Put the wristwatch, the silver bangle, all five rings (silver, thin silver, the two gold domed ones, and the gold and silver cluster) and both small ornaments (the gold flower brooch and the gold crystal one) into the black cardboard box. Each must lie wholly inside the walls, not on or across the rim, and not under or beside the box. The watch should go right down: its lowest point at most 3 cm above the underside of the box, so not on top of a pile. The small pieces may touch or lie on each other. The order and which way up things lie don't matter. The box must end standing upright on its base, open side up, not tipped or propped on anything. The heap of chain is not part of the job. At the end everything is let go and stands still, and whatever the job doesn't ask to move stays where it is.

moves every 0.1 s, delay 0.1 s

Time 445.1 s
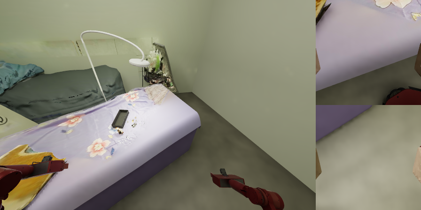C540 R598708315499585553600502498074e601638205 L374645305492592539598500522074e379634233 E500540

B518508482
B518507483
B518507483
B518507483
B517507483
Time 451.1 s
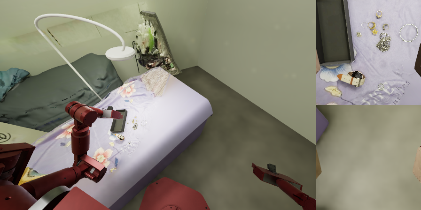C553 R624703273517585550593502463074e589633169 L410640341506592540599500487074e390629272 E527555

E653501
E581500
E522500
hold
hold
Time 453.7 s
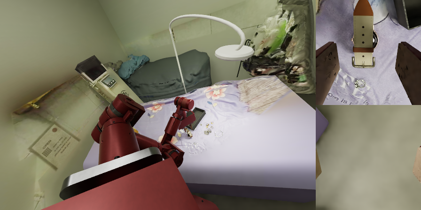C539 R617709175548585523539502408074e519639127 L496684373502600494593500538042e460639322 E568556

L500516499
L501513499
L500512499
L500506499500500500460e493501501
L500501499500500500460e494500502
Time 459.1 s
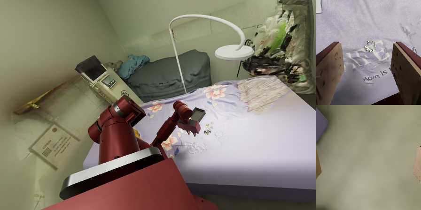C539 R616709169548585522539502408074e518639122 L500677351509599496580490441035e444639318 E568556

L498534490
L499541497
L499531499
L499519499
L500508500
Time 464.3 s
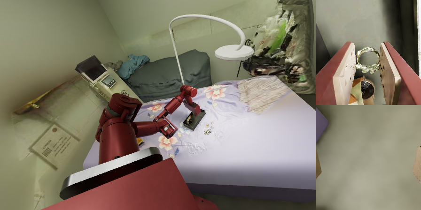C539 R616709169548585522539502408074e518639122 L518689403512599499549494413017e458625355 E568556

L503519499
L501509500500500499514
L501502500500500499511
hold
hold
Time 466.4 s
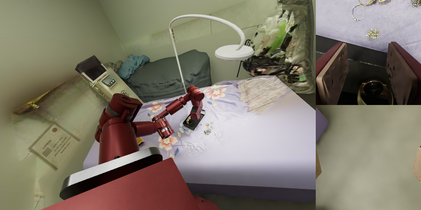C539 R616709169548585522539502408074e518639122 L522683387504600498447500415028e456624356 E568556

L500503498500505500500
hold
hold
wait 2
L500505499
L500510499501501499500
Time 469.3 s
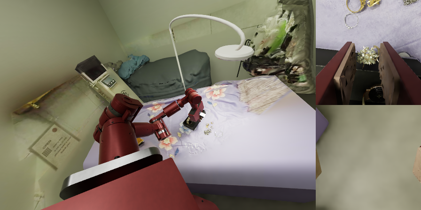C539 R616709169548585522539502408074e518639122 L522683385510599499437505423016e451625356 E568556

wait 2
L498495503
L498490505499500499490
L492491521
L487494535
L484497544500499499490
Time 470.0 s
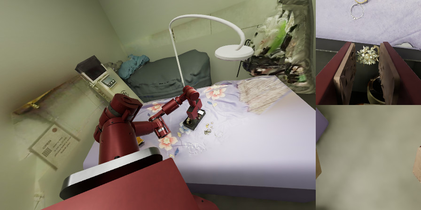C539 R616709169548585522539502408074e518639122 L520681391510599497437504423016e451623359 E568556

L483499548
L487509538500499498490
L494519526
L499531511
L504537503
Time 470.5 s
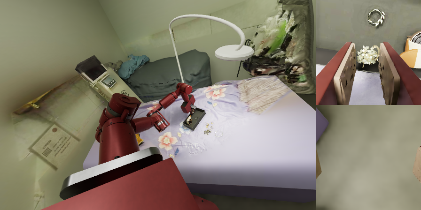C539 R616709169548585522539502408074e518639122 L513686410513599498438506422016e450618365 E568556

L504530499
L504518499
L502508500500501500514
L500502500500501500511
hold
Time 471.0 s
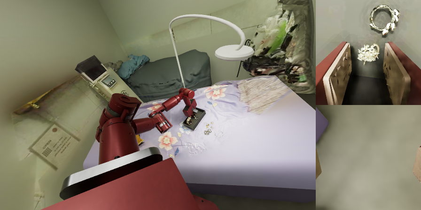C539 R616709169548585522539502408074e518639122 L515697410513599497437506422026e453619363 E568556

hold
hold
hold
L500495500500499500500
L499490500500498500500
L497477500500495500500
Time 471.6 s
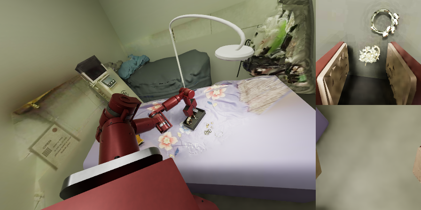C539 R616709169548585522539502408074e518639122 L515696409513599497438506422027e453619363 E568556

L495467501499493500500
L500470497499490500500
L506475491499487500500
L515486482497478499500
L522494476496469499500
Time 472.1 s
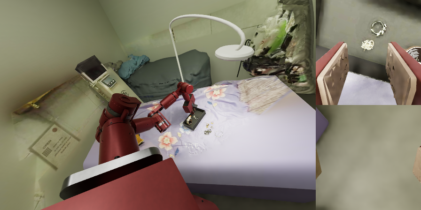C539 R616709169548585522539502408074e518639122 L516682407514599498457504410027e452620363 E568556

L530499468496464499504
L534500464496460499500
L534500464495461499500
L533500465495463499500
L528500471496470500500
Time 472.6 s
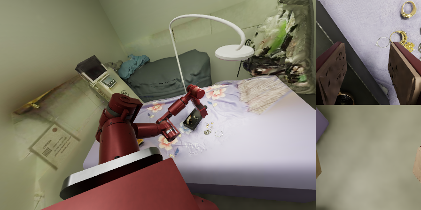C539 R617709175548585523539502408074e518639127 L532681395515599500528496404031e463627355 E568556

L523500476497476500500
L515500485498484499500
L509500490499491499500
L503500496500496500500
hold
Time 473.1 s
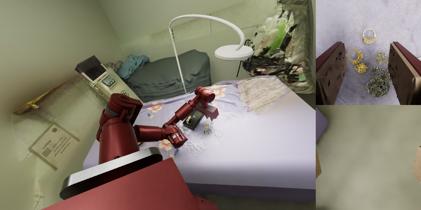C539 R616709169548585522539502408074e518639122 L540681380516599502558492419031e471629341 E568556

hold
hold
L501505501500499499500
L501509501501499498500
L503517501502500495500
L503526501502500493500
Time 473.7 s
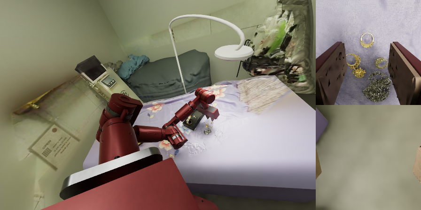C539 R616709169548585522539502408074e518639122 L541683381519598503558491419031e470629340 E568556

L502523501501500495500
L501518501501500497500
L503513501
L502512500
L502508500
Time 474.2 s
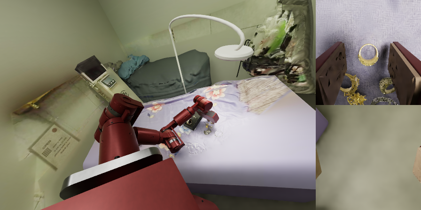C539 R616709169548585522539502408074e518639122 L542693381526597505558489419031e466632337 E568556

L502506500
L501503500500500500469
L500501500500500500469
L500500500500500500487
L500500500500500500487
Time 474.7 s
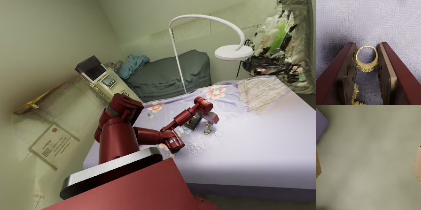C539 R616709169548585522539502408074e518639122 L542696381525597505558489419014e466632337 E568556

L500500500500500500487
L499493500
L497487499
L497476499498500503490
L498467500497500506490
L501471501498500504490
L501481500499501502490
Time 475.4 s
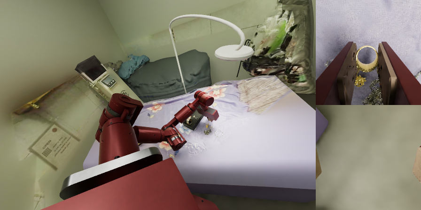C539 R616709169548585522539502408074e518639122 L541685381520598503558490419014e469630339 E568556

L500491500
L500498500
hold
hold
L496500505499500501490
L492500510
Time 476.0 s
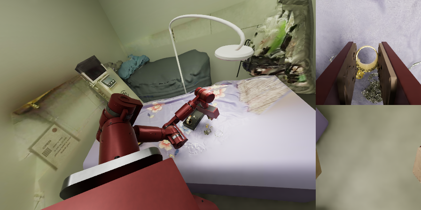C539 R616709169548585522539502408074e518639122 L541682381519598502558490419014e471629341 E568556

L483500522499499501490
L474500532499499502490
L469499540499500503490
L466499543498500503490
L473505536498499502490
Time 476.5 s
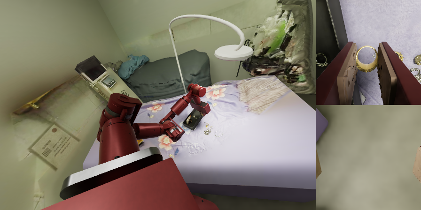C539 R616709169548585522539502408074e518639122 L529682396515599500558491419014e467626349 E568556

L480510527499499502490
L491522515
L499533507
L501527502
L502518500
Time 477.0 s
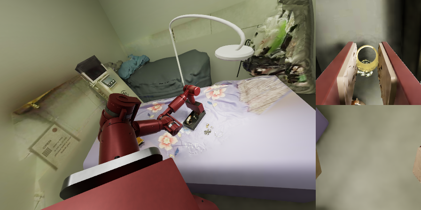C539 R616709169548585522539502408074e518639122 L523692406513599498559491420014e465623355 E568556

L502509500500500501514
L500502499500500501511
L500500500
hold
hold
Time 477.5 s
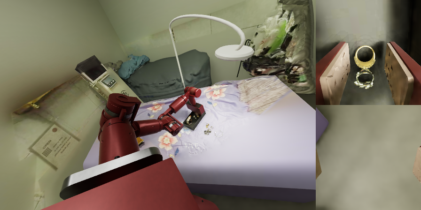C539 R616709169548585522539502408074e518639122 L523695406512599498559491420025e466623355 E568556

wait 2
L499494500
L499488500500501500500
L498475500500502499500
L496464499
L501469490501503499507
L507477481501505499507
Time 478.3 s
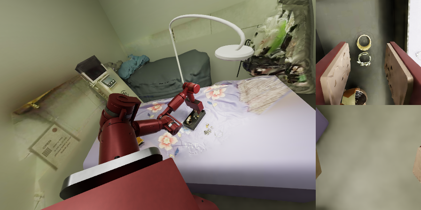C539 R616709169548585522539502408074e518639122 L523684406513599498557491418027e465623355 E568556

L514489466501508498500
L520497456502510498500
L522502450502510498500
L523501451502510498500
L520505457501509498500
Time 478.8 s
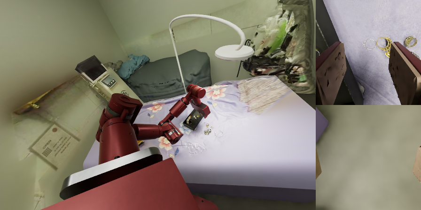C539 R616709169548585522539502408074e518639122 L532679385517599499543492410032e465628346 E568556

L517508464501508498500
L510517477501506499500
L506525487501504499500
L502522494
L500516498
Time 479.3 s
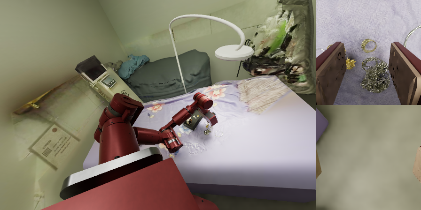C539 R616709169548585522539502408074e518639122 L538686372519598499533493406032e465632338 E568556

L500508500
L500502500
hold
hold
L500507499501501500500
L500513499502501500500
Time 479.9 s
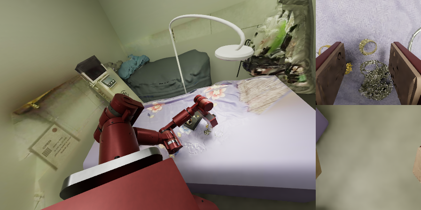C539 R616709169548585522539502408074e518639122 L538690372519598499532493406032e464632337 E568556

L501515499
L503515500
L502511500
L501508500
L501504500500500500468
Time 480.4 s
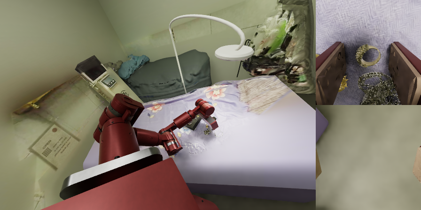C539 R616709169548585522539502408074e518639122 L539697372519598500532494405032e463633335 E568556

L500501500500500500468
L500500500500500500485
L500500500500500500485
L500500500500500500485
L499493500
L498487500
L498476500500500501490
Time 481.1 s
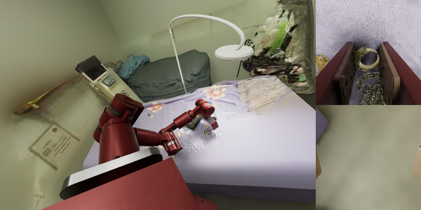C539 R616709169548585522539502408074e518639122 L539696371519598500531494405016e464633335 E568556

L499466500499500503490
L501472501
L501481500499500501490
L500491499
L501497500
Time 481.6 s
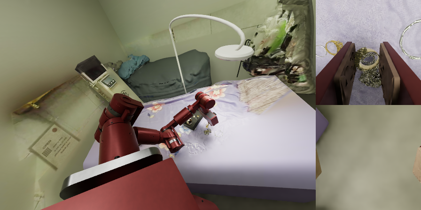C539 R616709169548585522539502408074e518639122 L538684371516599499532494405016e467631338 E568556

hold
hold
L497500505
L495500511
L489500524500500501490
L484500535
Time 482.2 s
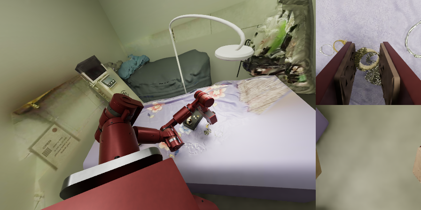C539 R616709169548585522539502408074e518639122 L536683375515599499531494405016e466630340 E568556

L480499544500500501490
L477500548
L477499550500500501490
L478499549
L482502541500499501490
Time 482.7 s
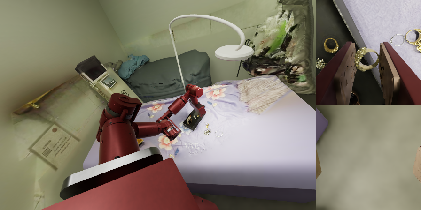C539 R616709169548585522539502408074e518639122 L525684398513599499530495405016e463625353 E568556

L486505534
L493515521
L498523512500500501490
L500521505
L502514502
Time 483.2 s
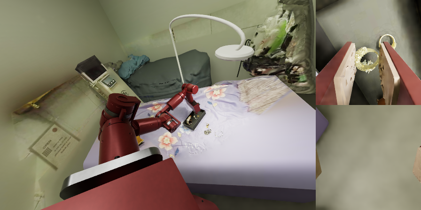C539 R616709169548585522539502408074e518639122 L520691411512599498531495405016e464620359 E568556

L502508500500500500514
L501503499500500500511
hold
hold
hold
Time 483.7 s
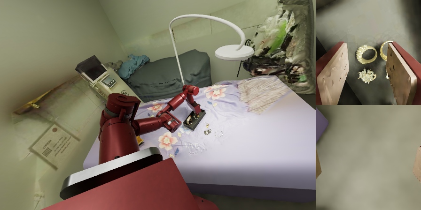C539 R616709169548585522539502408074e518639122 L521694411512599498531494405027e465620359 E568556

hold
L499493500
L498487500
L499478495499500499500
L501472490
L509481475499499499535
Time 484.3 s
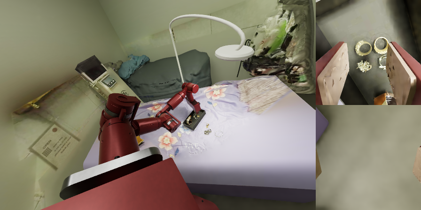C539 R616709169548585522539502408074e518639122 L521686410512599498531494405027e464621358 E568556

L516492461499499499535
L520499451498500499512
L522501449498501498500
L522501448
L522501447499500498500
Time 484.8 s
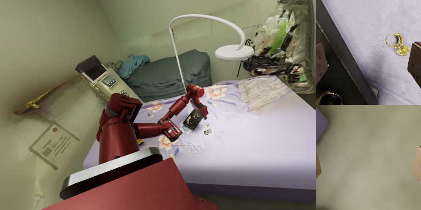C539 R616709169548585522539502408074e518639122 L531682388516599496532491406062e465627348 E568556

L523501447498500498500
L522501447498500499500
L520503454498500499500
L517505460499500498500
L511512473
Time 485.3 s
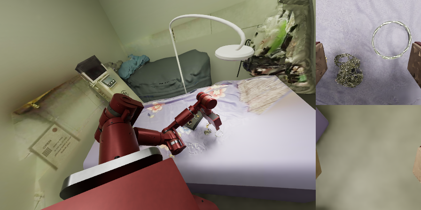C539 R616709169548585522539502408074e518639122 L541683362518598493532487406062e469632334 E568556

L506519483499500499500
L502519492
L501517497
L500509499
L500502500
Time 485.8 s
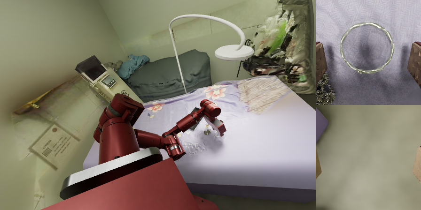C539 R616709169548585522539502408074e518639122 L544691356520598492532486406062e468634329 E568556

hold
hold
L500504500
L501508500
L502508499
L502508499
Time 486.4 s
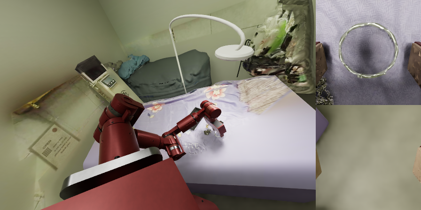C539 R616709169548585522539502408074e518639122 L544693356520598492532486406062e468634329 E568556

L501506500
L500503500
L501502500
L501503500
L500502500500500501460
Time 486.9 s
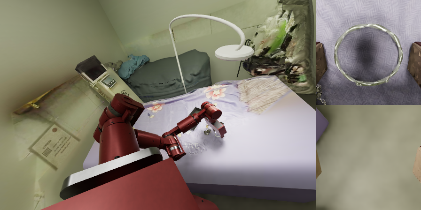C539 R616709169548585522539502408074e518639122 L545695356520598492533486407062e468634328 E568556

L500500499500500501460
L500500500500500500460
L500500500500500500460
L500500500500500500460
L499494500
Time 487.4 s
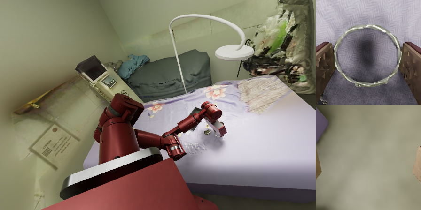C539 R616709169548585522539502408074e518639122 L545695356519598493533487407049e468634328 E568556

L498488500
L498478501501500501490
L499469501502500502490
L501474501502500502490
L501483501502500502490
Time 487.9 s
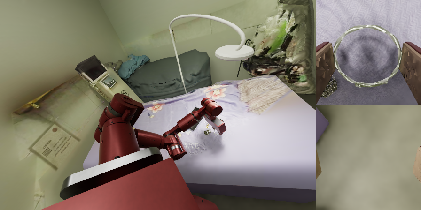C539 R616709169548585522539502408074e518639122 L544686356517598494533488406049e470633329 E568556

L500492501
L500497500
hold
hold
hold
